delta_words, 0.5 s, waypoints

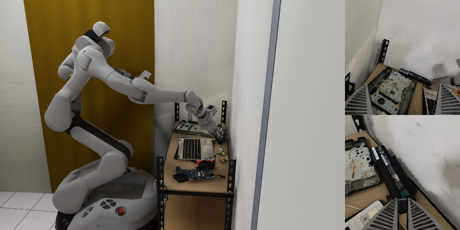R 265 790 1796, 45 76 48, 74 -1 -68, 15. L -37 609 2043, 92 38 -11, 2 -32 -95, 118. Camera 845, 0 34 94, 100 0 0

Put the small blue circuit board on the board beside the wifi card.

R right 17 down 30 near 39 cw 3 close 3
